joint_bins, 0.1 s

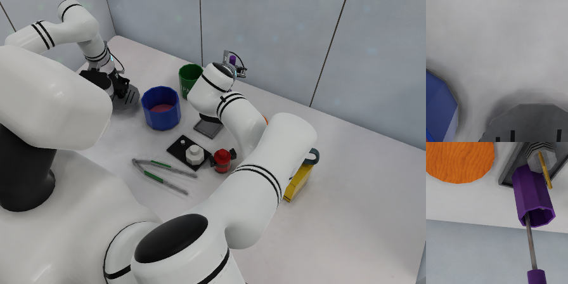R joints 70 110 -132 -56 -163 -44 64, 590 31 184, 77 27 -59, -30 95 4, 16. L joints -38 -93 100 65 143 82 -39, 441 334 67, 25 10 -96, -38 92 0, 20. Camera -61 -293 835, 51 30 -81, 51 -86 0

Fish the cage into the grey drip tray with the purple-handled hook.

127 129 128 129 128 130 128 0 128 128 128 128 128 128 128 30
